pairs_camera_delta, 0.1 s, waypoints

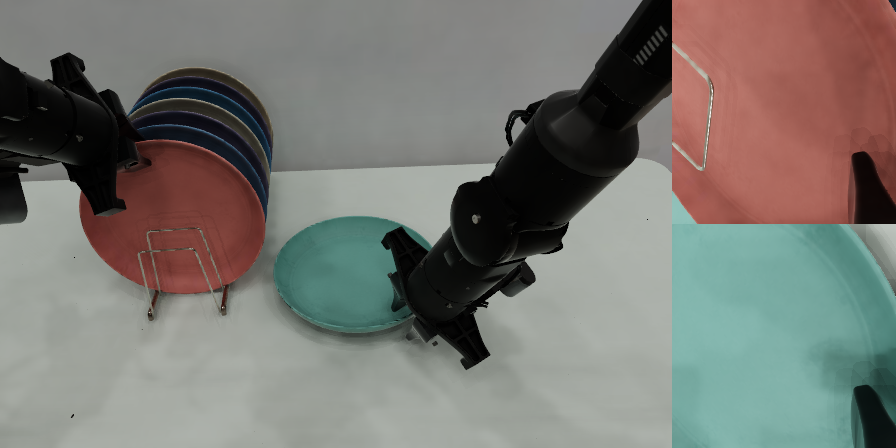R 78 101 529, -21 49 85, 51 79 -34, 24. L -209 -75 504, 15 5 99, -32 -94 9, 23. Camera 422, -4 -80 -60

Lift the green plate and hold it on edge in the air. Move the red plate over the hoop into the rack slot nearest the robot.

R: position x=+0 y=-1 z=+0 rotation rx=-0.3 ry=-0.5 rz=-0.5 grip=-1 | L: position x=-4 y=-1 z=+1 rotation rx=-0.2 ry=+0.0 rz=+0.3 grip=-1
